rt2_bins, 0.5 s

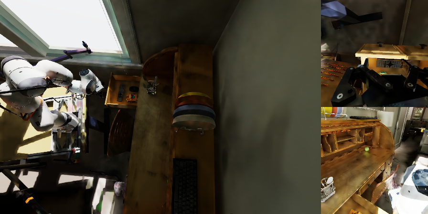R 282 244 13, 3 -9 -100, 20 98 -8, 82. Camera 739 -320 1270, 3 28 -96, 99 -13 0

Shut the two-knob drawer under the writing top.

0 95 131 101 125 126 129 8
